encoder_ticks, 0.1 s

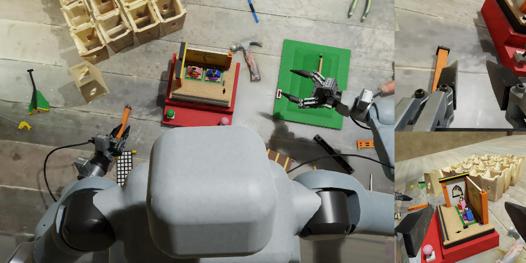R joints -75 32 11 75 54 28 -64, 369 -271 297, 43 88 -19, 89 -45 -9, 80. L joints 94 -53 -11 -73 -48 -25 24, 285 265 83, 80 -42 -42, -29 -90 34, 31. Camera 13 18 1544, 17 -1 -99, -3 -100 0
1196,2413,2171,2897,2665,2365,1323,80,3117,1449,1924,1213,1501,1758,2319,31

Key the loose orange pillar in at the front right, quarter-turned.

1196,2413,2171,2897,2665,2365,1323,80,3140,1441,1930,1242,1627,1684,2216,32
